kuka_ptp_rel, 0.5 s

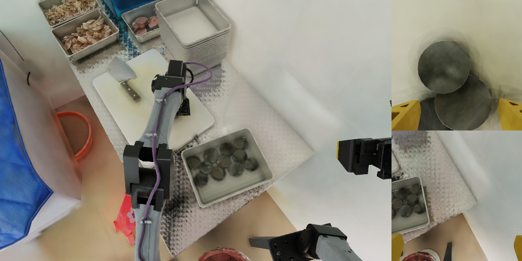R joints -21 58 98 -90 -5 -11, 176 -279 357, 63 -14 -76, -15 -99 5, 93. L joints -19 143 129 -61 -9 -11, 522 74 47, 30 6 -95, -11 -99 -10, 63. Camera 93 85 750, 43 -10 -90, -22 -97 0

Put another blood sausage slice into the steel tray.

L: PTP_REL {A1 0.04, A2 -0.03, A3 -0.12, A4 0.06, A5 0.01, A6 0.04}
L: GRIP(64.8)
